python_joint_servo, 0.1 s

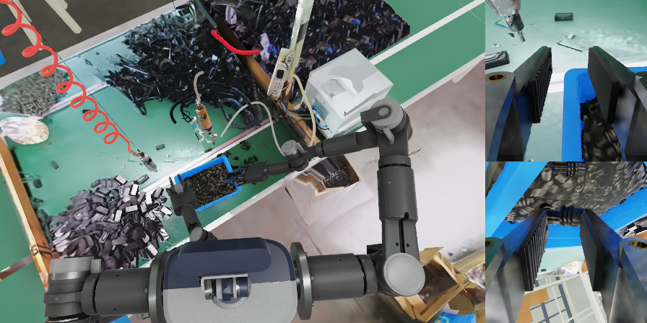R joints 2 81 -38 -94 25 1 -88, 401 8 101, 10 78 -62, -86 39 34, 24. L joints 84 97 -22 -106 58 106 -66, 403 224 118, 77 35 -54, 37 -93 -6, 28. Camera 13 -36 1282, 36 -1 -93, -6 -100 -1
right.servo_j([0.043, 1.409, -0.665, -1.643, 0.431, 0.026, -1.539])
right.gripper.move(0.024)
left.servo_j([1.471, 1.701, -0.387, -1.841, 1.007, 1.847, -1.160])
left.gripper.move(0.028)

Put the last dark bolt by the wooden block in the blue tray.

right.servo_j([0.104, 1.627, -0.695, -1.616, 0.645, 0.182, -1.666])
right.gripper.move(0.007)
left.gripper.move(0.030)
